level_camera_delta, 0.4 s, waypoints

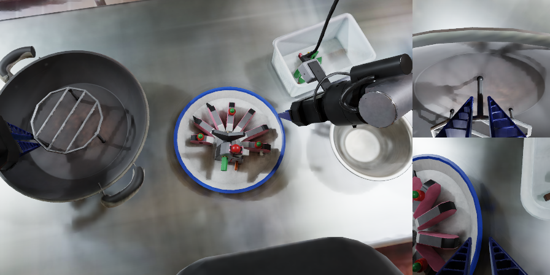R 192 786 317, -51 81 29, 81 36 46, 23. L -382 736 227, 30 93 21, -56 -1 83, 20. Camera 838, 0 95 31, 100 0 0

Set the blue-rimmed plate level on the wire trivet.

R500500500500500500499 L492435492503507504501
